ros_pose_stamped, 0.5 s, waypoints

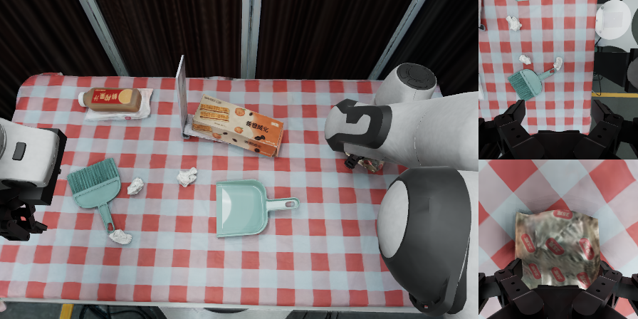R 577 -357 16, 0 0 -100, -79 61 0, 85. L 332 248 323, 1 1 -100, -100 0 -1, 85. Camera 176 -57 872, 40 1 -92, 4 -100 1
right_pose: {position: {x: 0.5772, y: -0.3568, z: 0.0159}, orientation: {x: 0.441, y: -0.897, z: -0.001, w: 0.002}}
right_gripper: {position: 0.0850}
left_pose: {position: {x: 0.3318, y: 0.2476, z: 0.3228}, orientation: {x: -0.709, y: 0.705, z: 0.001, w: 0.006}}
left_gripper: {position: 0.0850}

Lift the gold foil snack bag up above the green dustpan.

right_pose: {position: {x: 0.5891, y: -0.3664, z: 0.0213}, orientation: {x: 0.447, y: -0.895, z: -0.004, w: 0.000}}
right_gripper: {position: 0.0683}
